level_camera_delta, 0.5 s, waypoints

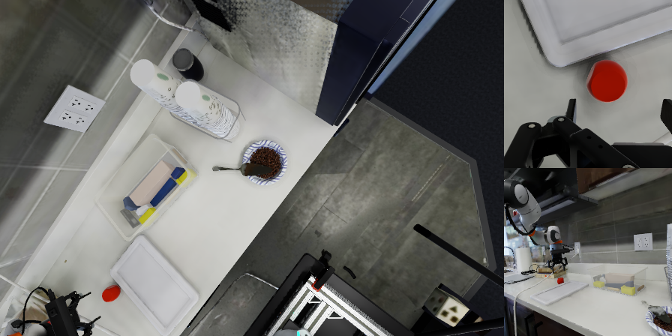R -685 662 -431, 0 100 0, 49 0 -87, 84. Camera 758, -19 98 6, 98 19 0

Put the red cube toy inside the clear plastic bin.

R501579504501500500499
